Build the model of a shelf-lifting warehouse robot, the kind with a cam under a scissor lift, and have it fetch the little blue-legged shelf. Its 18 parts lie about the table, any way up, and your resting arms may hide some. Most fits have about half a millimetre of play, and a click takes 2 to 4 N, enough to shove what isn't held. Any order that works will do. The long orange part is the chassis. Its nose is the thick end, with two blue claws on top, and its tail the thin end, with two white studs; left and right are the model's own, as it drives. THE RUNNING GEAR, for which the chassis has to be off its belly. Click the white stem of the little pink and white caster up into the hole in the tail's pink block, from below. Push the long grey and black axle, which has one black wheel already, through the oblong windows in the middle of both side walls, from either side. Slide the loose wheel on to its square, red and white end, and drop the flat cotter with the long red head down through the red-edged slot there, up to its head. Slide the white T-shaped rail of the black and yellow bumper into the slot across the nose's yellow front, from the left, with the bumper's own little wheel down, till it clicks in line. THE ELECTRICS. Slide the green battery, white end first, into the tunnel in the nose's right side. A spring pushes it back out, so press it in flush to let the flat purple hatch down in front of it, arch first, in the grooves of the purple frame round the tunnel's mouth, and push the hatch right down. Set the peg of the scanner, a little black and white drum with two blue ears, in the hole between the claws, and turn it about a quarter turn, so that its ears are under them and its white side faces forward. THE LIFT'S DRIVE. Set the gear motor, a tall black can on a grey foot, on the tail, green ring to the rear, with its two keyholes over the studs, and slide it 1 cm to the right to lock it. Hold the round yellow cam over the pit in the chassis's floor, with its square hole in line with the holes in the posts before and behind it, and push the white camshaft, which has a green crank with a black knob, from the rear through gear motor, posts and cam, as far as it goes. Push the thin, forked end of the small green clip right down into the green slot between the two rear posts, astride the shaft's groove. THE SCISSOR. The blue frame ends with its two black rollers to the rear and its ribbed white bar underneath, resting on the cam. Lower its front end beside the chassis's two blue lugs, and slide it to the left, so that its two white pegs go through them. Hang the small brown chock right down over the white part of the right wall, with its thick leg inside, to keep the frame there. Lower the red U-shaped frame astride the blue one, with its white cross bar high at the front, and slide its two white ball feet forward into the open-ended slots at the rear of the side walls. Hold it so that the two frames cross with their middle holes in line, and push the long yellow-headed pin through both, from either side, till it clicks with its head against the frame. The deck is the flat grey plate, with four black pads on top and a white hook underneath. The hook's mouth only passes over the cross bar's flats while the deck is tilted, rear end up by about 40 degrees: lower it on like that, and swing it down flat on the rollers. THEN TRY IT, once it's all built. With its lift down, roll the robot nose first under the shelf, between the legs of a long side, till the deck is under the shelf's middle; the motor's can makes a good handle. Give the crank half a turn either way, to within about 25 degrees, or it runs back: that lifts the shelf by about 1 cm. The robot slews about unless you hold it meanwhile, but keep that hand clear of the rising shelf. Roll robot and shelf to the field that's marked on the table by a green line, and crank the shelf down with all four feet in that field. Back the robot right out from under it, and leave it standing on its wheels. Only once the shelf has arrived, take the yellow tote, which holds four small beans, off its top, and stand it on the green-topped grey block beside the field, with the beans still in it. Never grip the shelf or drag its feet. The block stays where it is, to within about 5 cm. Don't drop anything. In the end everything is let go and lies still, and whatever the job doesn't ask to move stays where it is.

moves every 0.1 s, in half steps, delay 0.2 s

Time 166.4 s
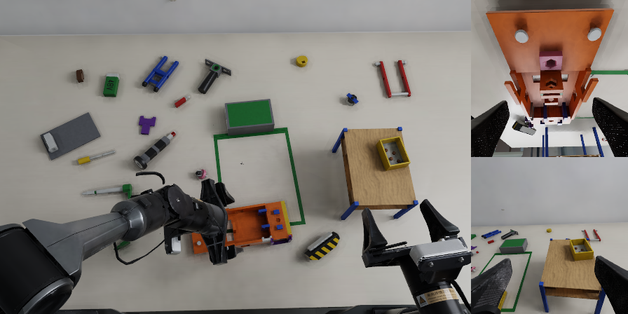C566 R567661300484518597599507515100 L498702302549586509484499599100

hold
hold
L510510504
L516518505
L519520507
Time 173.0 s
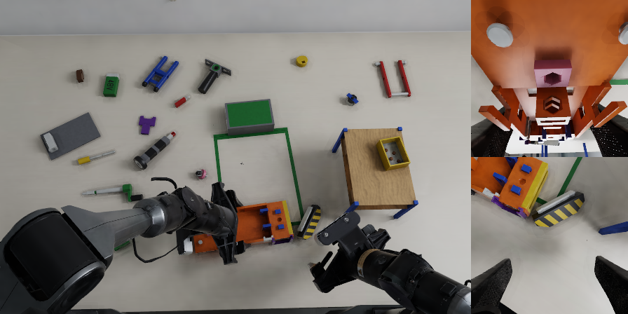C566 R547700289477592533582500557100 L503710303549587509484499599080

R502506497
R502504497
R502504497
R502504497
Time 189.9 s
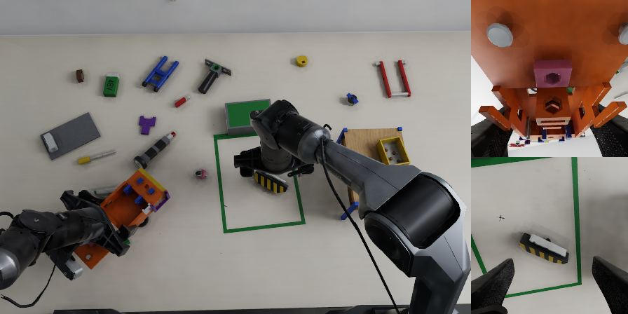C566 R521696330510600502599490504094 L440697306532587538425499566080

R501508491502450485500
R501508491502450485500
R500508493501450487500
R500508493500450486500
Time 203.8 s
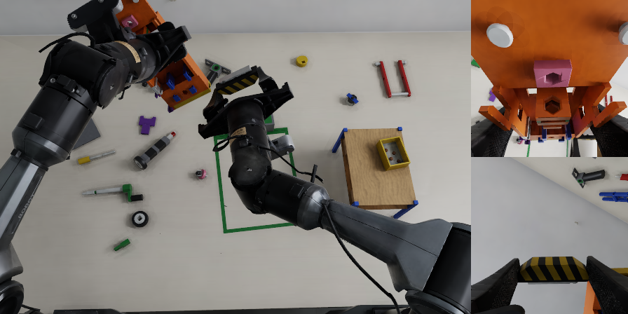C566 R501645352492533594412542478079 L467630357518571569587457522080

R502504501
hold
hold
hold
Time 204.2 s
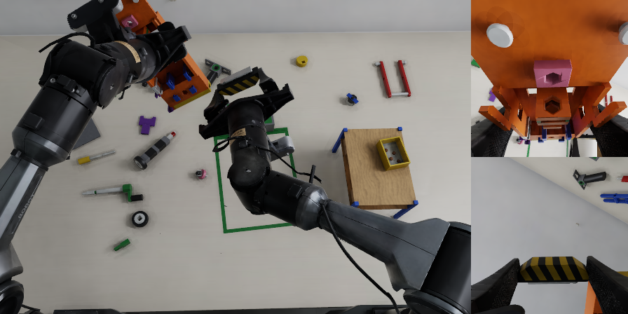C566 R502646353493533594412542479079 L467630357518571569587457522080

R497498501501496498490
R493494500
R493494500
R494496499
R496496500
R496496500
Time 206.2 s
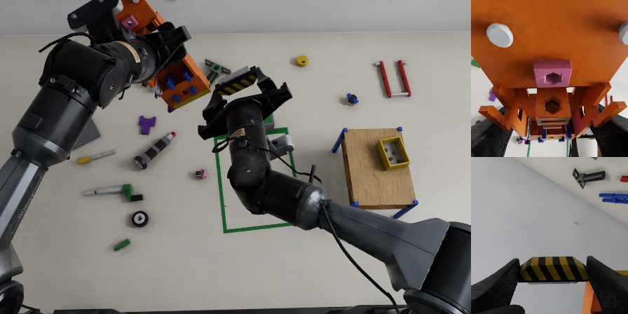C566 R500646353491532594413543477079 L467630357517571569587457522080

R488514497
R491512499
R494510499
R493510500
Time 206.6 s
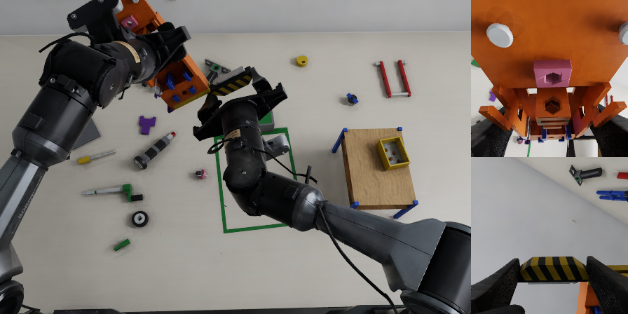C566 R498645352490532594413543476079 L467631357517571569588457522080

R493510500
R492514497
R489516495
R489516495
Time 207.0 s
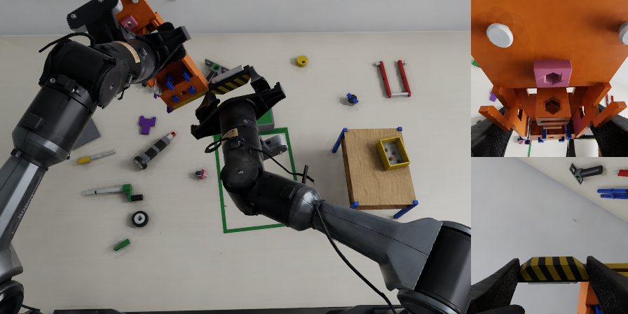C566 R498645352491531595412542477079 L466631357517571569588457522080

R486518496
R483520494
R481522493
R477524491 L504498498
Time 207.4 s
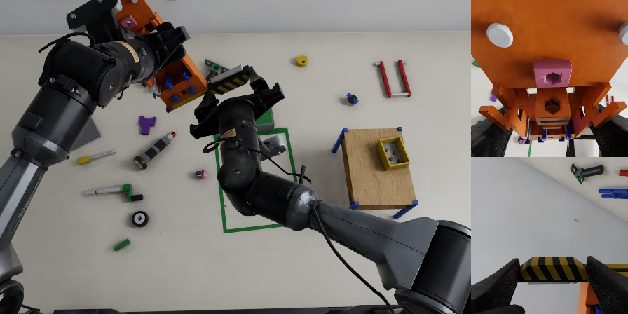C566 R497645352492531595412543479079 L466631357517571569588458522080

R473526490 L506498499
R475526491 L504498500
R477524491 L506498499
R477522491 L506498499
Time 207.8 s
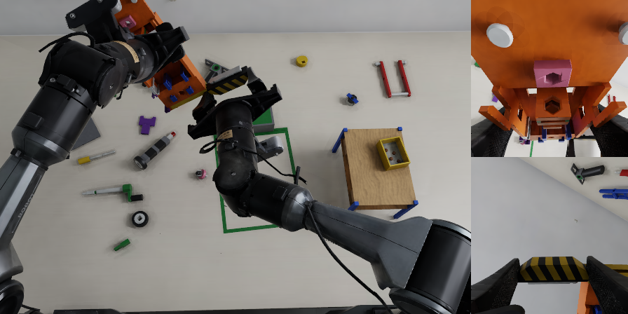C566 R497645352494530595412543480079 L465631357516571568588459522080

R477522491496496500490 L506496499
R477522491496496500490 L506496499
R477522491496496500490 L506498499
R481522493496494500490 L506498499
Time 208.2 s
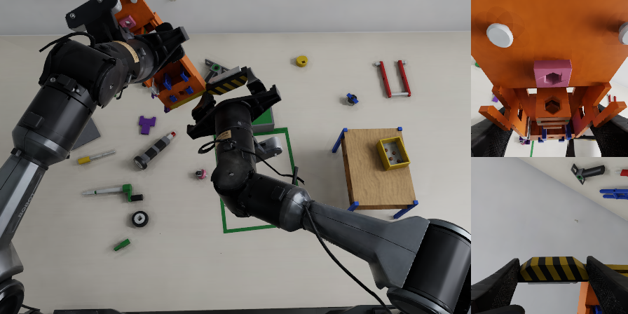C566 R497645352495530595412543481079 L465631357516571568588459523080

R484520492496494500490 L506498499
R485516493496494500490 L507494500
R500500500500500500490 L507494500
L507494500
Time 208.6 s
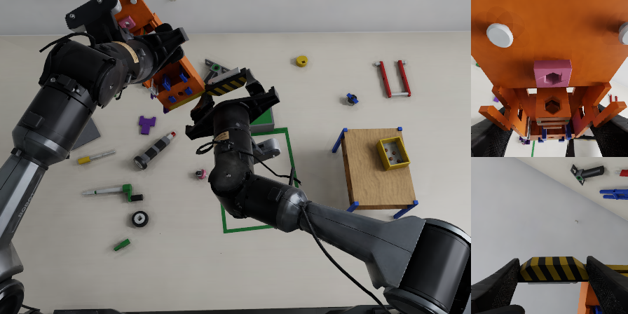C566 R496646352495530595412543482079 L465631357515571568588459523080

L507494500
L506494499
R511496502 L506494499
R520492505501502503490 L506496499
R526490507 L506496499
R530490509 L503496499
R527490510
R527490510 L494498501
R528490508 L492500502
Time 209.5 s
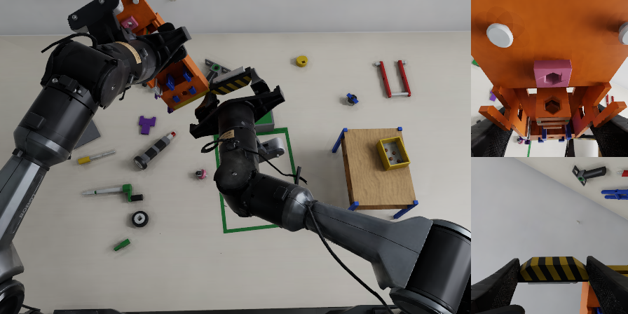C566 R499646352495531595411542482079 L467631357517571568587457523080

R532490508500500500490 L492500502
R535490508 L490500501
R532490508 L489500503
R528490508 L489502503
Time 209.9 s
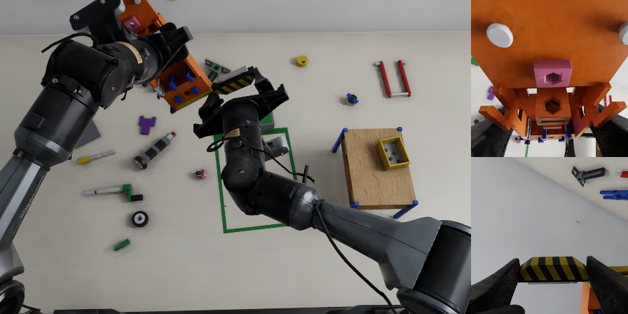C566 R500646353492532594411541479079 L468631357518571568587456522080

R528488508504506498490 L489502503
R528486508504506498490 L489502503
R528486508504506498490 L492502502
R524486508504506498490 L493502500
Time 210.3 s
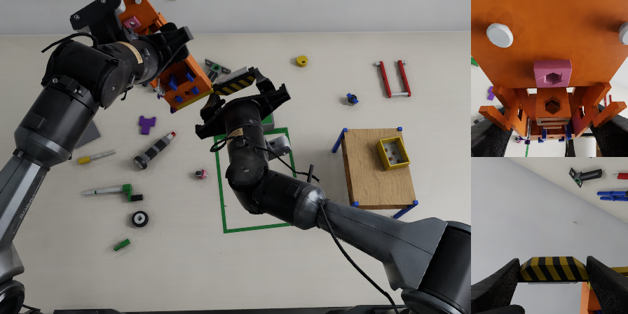C566 R500646352491533594411540477079 L468631357518571568587456522080

R521486508504506498490 L494506499
R517490506503506499490 L494508499
R512492503 L494508499
R508496503 L494506499
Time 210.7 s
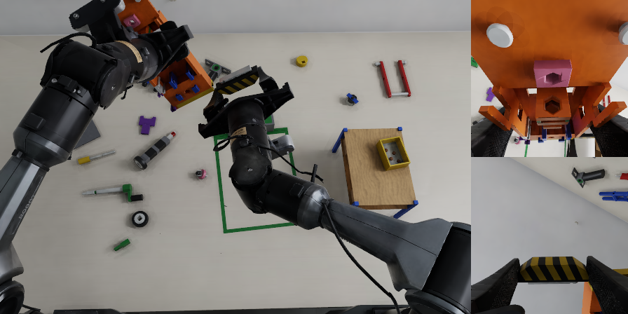C566 R501645353492533594411541478079 L468630357519570569587456521080

R503498502 L494506499
L496506500
L496506500
L497506498
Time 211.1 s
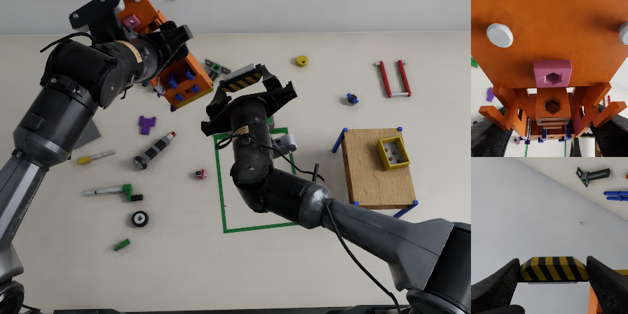C566 R503645353493532595411541480079 L468630357518570569587456522080

L498504499
L500504500
L500504500
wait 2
R497504498499498497490
R493508493
R492512490497498493490
R492512490497498493490
R487514490
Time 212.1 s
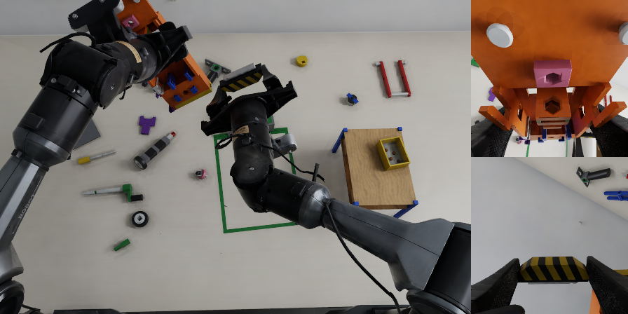C566 R503645353494532595411542480079 L467630357518570569587457522080

R482516491
R481516493497498501490
R479516492
R479514492
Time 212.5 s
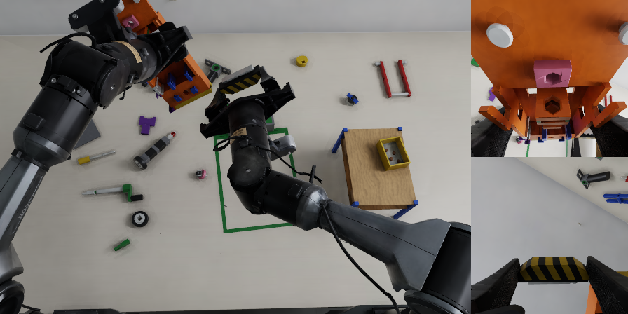C566 R502645353494532595412544480079 L467630357518571569587457522080

R481508493
R483502497
R488498497
R488500497
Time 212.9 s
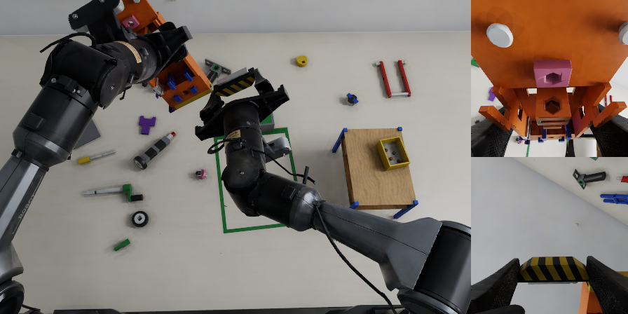C566 R500646352494532594412544479079 L467630357518571569587457522080

R490504496
R491506495
R493508496
R493508496
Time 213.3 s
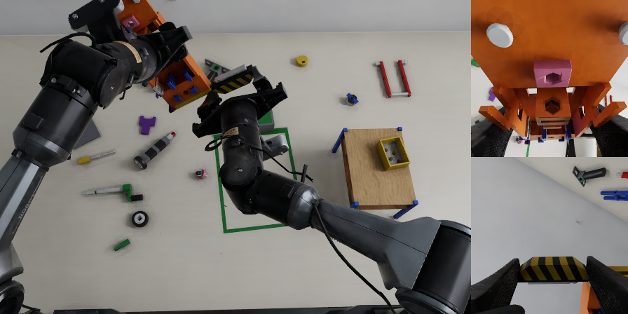C566 R499645353494532595412543480079 L467630357518571569587457522080

R493508496
R491508495
R493506496
R495506497
R495504497
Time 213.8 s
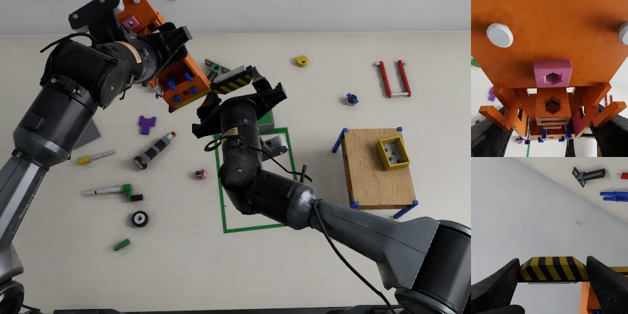C566 R499645352494533594412543480079 L467631357518571569588457522080

R497504498
R497504498
R497502498
R497502498
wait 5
R504500500
R509500501
R512500503
R513504501
R514506500
R513504501
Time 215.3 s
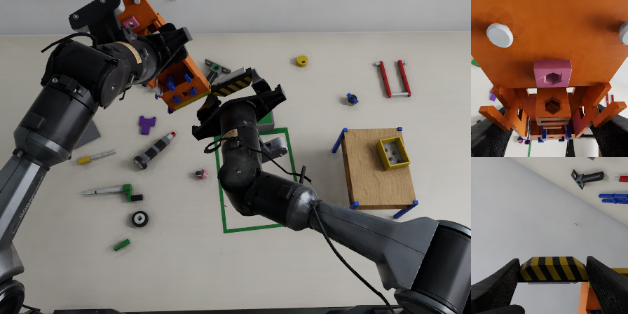C566 R499646352494533594412543479079 L467631357517571568588458522080

R508496503
R503490502504502505490
R499492502505502503490
R501492503
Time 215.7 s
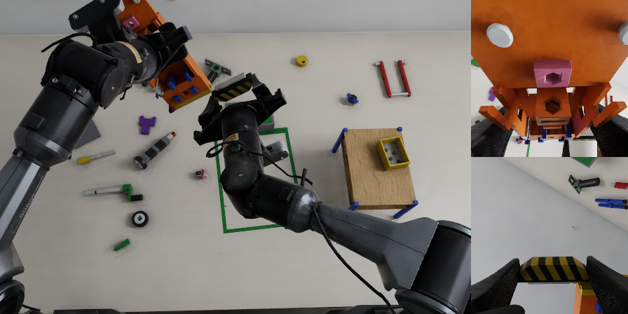C566 R499649351493535593413544477079 L467631357517571569587457522080

R504492505
R509492508503506502490
R513490510503506502490
R514488508503506502490
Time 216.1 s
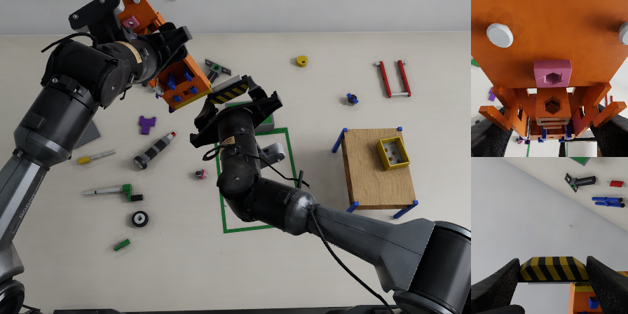C566 R497649350491534593413543476079 L467631357517571569587457522080

R514486508503506502490
R512488507
R509490505
R507494504
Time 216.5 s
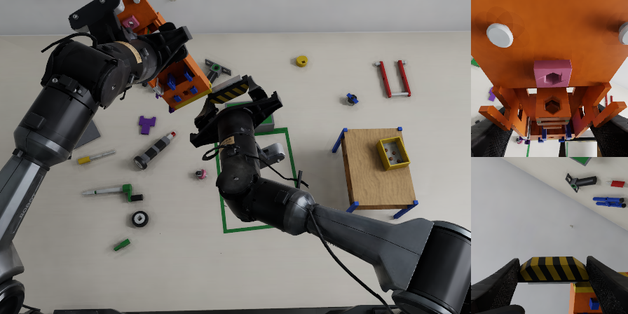C566 R497649350492534594413543477079 L467631357517571569587457522080

R505494503
R503496502
R502496501
hold
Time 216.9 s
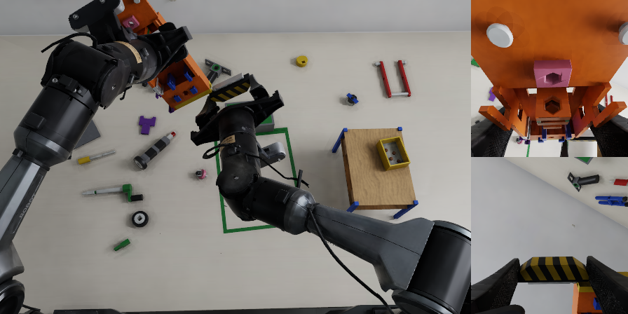C566 R498648351493533594412543478079 L467631357517571569587457522080

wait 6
R501496503
R501492506
R499490506
R498492503
R497498501
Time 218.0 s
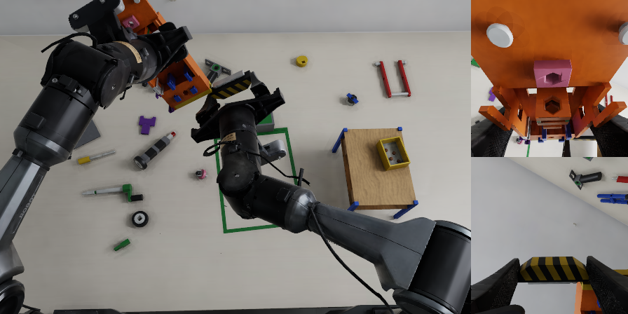C566 R498647352493533594412543479079 L467631357517571569587457522080

hold
R492500497
R489502495
R486504496
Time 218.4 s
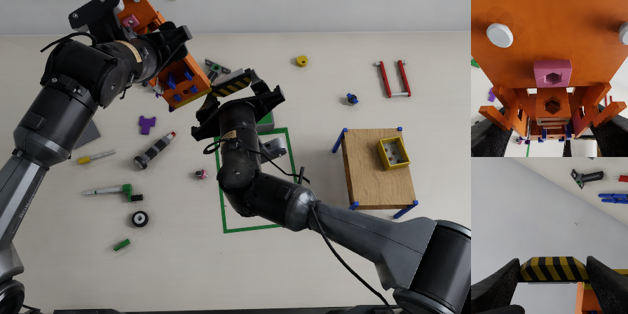C566 R498646352494533594412543479079 L467630357518570569587457522080

R485504498
R483506497
R481508493
R479510492
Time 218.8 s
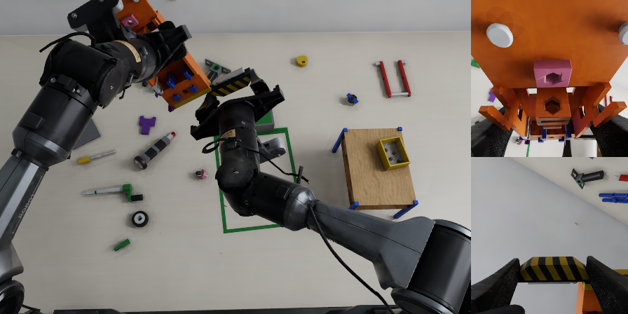C566 R498646352494533594412543480079 L467630357517570569587457522080

R477512491
R475514491
R475514491
R479512492
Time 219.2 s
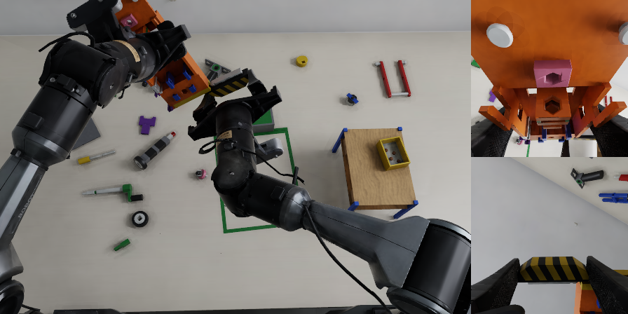C566 R497647352495532595412544480079 L467630357517570569587457522080

R484510492
R485508493
R487508494
R487508494
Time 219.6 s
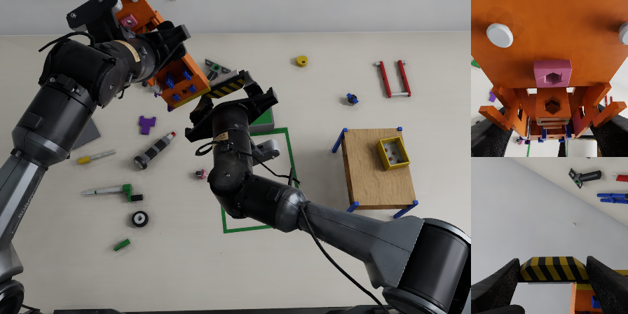C566 R496647352495532594412544480079 L466630357517570569587457522080

R489508495
R490506496
R494504499
R497502498
hold
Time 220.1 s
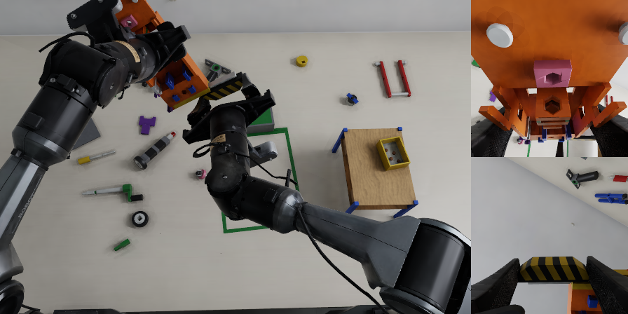C566 R495648351494533594412543480079 L466630357517571569587457522080

hold
R495500497
R493500496
R493502500
R495502504
R493502500
R493502496
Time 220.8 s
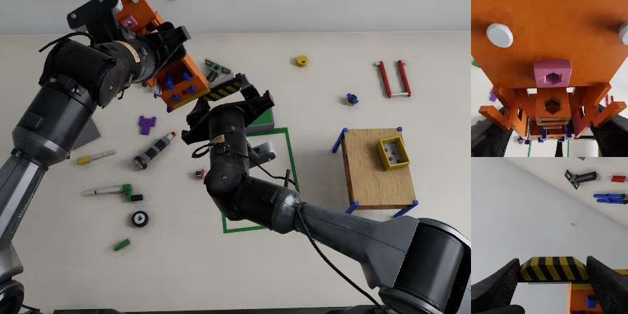C566 R494648351494533594412543479079 L466631357517571569588457522080

R490502496
R488504500
R487504499
R500500500
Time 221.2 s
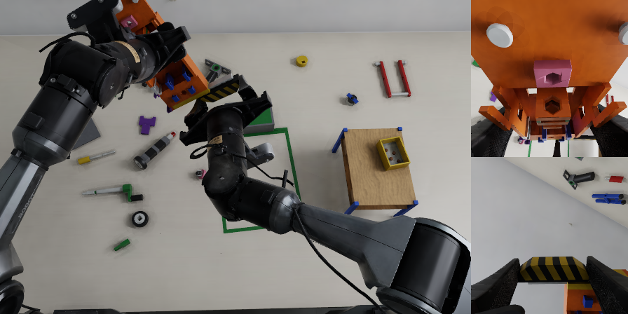C566 R493649351494533594412543479079 L466631357517571569588458522080

R500500500
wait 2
R502500501
R505502503
R505502503
R505502503
R500504500
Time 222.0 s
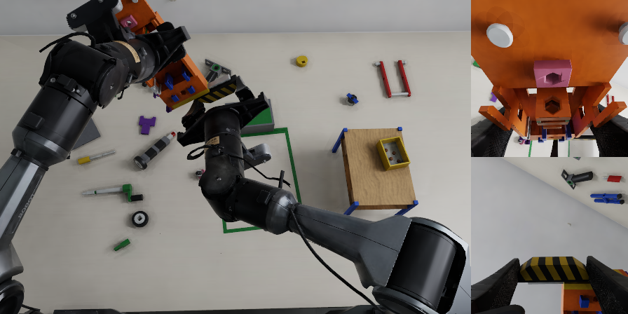C566 R492649351494533594412543479079 L466631357517571569588458522080

R494506499
R491506499
R488508497
R483510497
R483510497497496498490
R480512495496494500490
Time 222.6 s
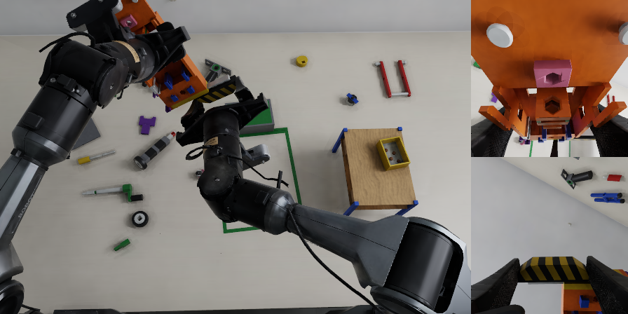C566 R492650351494533594411542480079 L466631357516571569588458522080

R476514492493492500490
R476514492493492500490
R472516492493492500490
R466516491496492500490 L503498499
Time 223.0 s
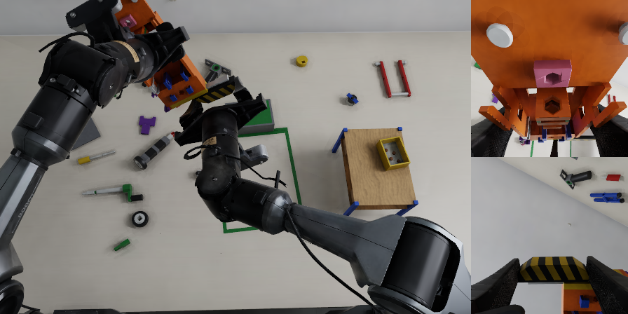C566 R491650351495534594411541480079 L466631357516571569588459522080

R466518491496492500490 L506498499
R465518488497488501490 L506498499
R462520486496482502490 L508498498
R460522485495478504490 L509498496
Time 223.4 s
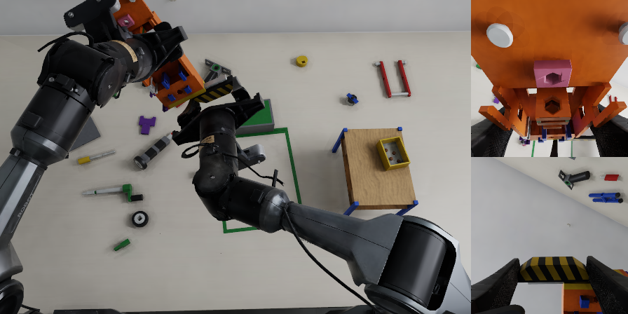C566 R490650351495534594411541480079 L465631357515571569589459522080

R457524483495478504490 L511498497
R455522482495480504490 L513494498
R458518484496484502490 L513492498503502495490
R460516485496488502490 L514492500503502495490
